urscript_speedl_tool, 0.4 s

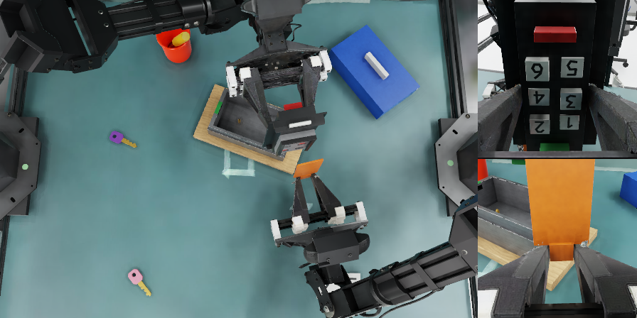R 108 699 117, -20 12 97, 98 -4 21, 17. L 69 580 180, 19 -3 -98, -98 -3 -19, 48. Camera 769, -1 98 21, 100 1 0

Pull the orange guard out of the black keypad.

speedl(in_tool([-0.001, 0.016, 0.000, -0.10, -0.31, -0.10]), a=5) # right
rq_move(255) # right
speedl(in_tool([0.004, 0.119, 0.008, 0.00, 0.00, 0.01]), a=5) # left
rq_move(241) # left
